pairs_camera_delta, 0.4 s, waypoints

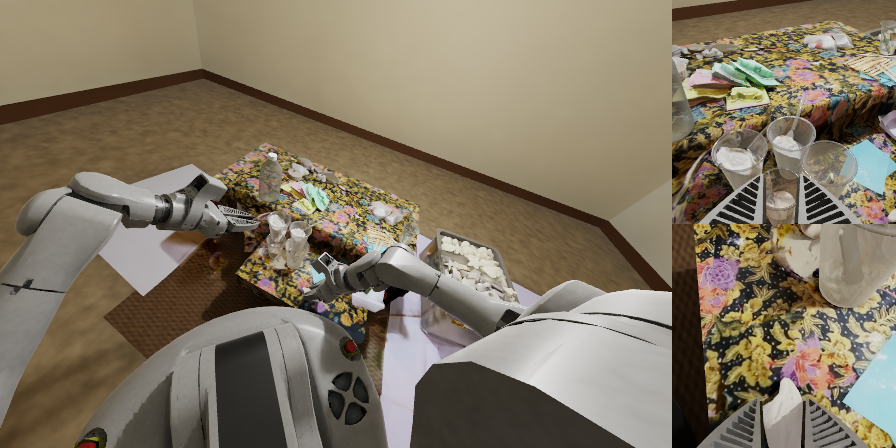R -93 239 805, -56 38 73, 56 -47 68, 29. L -247 -8 673, 41 8 91, 69 61 -37, 22. Base. Head -26 48. Camera 767, 24 -69 -68

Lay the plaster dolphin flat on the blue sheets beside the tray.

R: position x=+38 y=-48 z=+44 rotation rx=-0.3 ry=+0.1 rz=+0.2 grip=-12 | L: grip=+2 | base forward=+0 left=+0 turn_left=+0.0
